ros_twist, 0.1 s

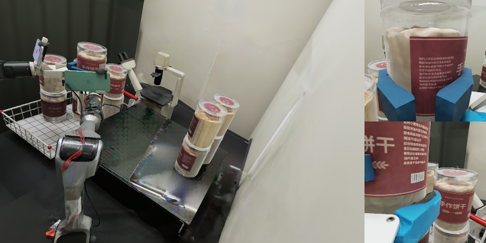R 436 110 355, 67 74 3, 74 -67 -1, 106. L 422 118 409, 83 -54 13, -55 -83 4, 110. Camera -252 -529 800, 84 21 -51, 39 -87 29

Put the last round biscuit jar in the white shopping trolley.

right_twist: {linear: {x: -0.036, y: 0.071, z: -0.106}, angular: {x: -0.02, y: -0.04, z: 0.17}}
right_gripper: {position: 0.085}
left_twist: {linear: {x: -0.037, y: 0.067, z: -0.109}, angular: {x: -0.02, y: -0.04, z: 0.15}}
left_gripper: {position: 0.085}
